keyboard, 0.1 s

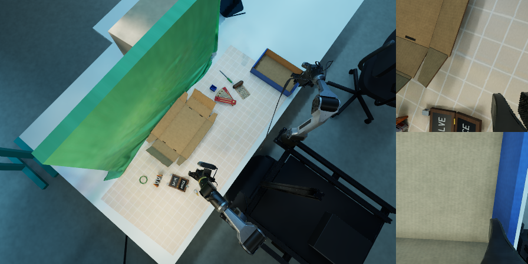R 658 1126 563, 12 98 13, 84 -3 -54, 27. L 11 1062 3, -18 90 39, 92 30 -25, 17. Camera 1218, 0 98 21, 100 0 0

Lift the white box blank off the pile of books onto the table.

R> a11 r3 s6 q3 z5 L> a4 f5 w13 e3 j2 z5
